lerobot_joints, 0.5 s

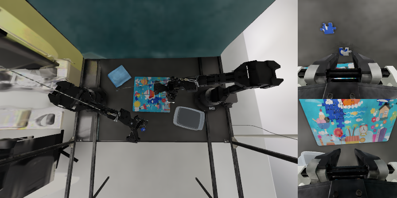R joints -3 0 31 0 58 0, 22 -143 95, 0 2 -100, 100 -7 0, 36. L joints -26 21 12 1 59 71, -178 90 39, 2 3 -100, 13 99 3, 33. Camera -156 -10 807, 20 2 -98, 0 -100 -2
{"right_j1.pos": -3.3, "right_j2.pos": -0.3, "right_j3.pos": 31.4, "right_j4.pos": -0.2, "right_j5.pos": 58.0, "right_j6.pos": 0.1, "right_grip.pos": 57, "left_j1.pos": -26.3, "left_j2.pos": 21.5, "left_j3.pos": 11.8, "left_j4.pos": 0.8, "left_j5.pos": 59.2, "left_j6.pos": 71.3, "left_grip.pos": 52}

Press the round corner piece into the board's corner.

{"right_j1.pos": 18.4, "right_j2.pos": 12.4, "right_j3.pos": 17.4, "right_j4.pos": -0.3, "right_j5.pos": 61.2, "right_j6.pos": 15.3, "right_grip.pos": 58, "left_j1.pos": -10.6, "left_j2.pos": 0.3, "left_j3.pos": 40.5, "left_j4.pos": 0.5, "left_j5.pos": 50.0, "left_j6.pos": 55.1, "left_grip.pos": 41}
